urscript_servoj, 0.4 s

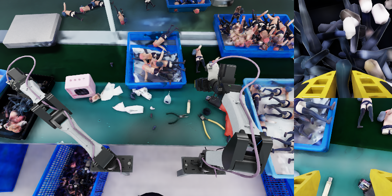R joints -7 80 61 -29 -12 -12, 386 -239 176, 68 13 -73, 18 -98 -1, 67. L joints 52 150 135 -39 -9 -14, 374 749 52, 24 55 -80, 93 -37 2, 19. Camera -96 46 890, 47 2 -88, 2 -100 -1
servoj([-0.1139, 1.4027, 1.0626, -0.4979, -0.2015, -0.2071]) # right
rq_move(74) # right
servoj([0.9024, 2.6194, 2.3611, -0.6883, -0.1551, -0.2391]) # left
rq_move(204) # left

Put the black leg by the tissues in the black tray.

rq_move(73) # right
servoj([0.9004, 2.6165, 2.3520, -0.6238, -0.1961, -0.2443]) # left
rq_move(255) # left
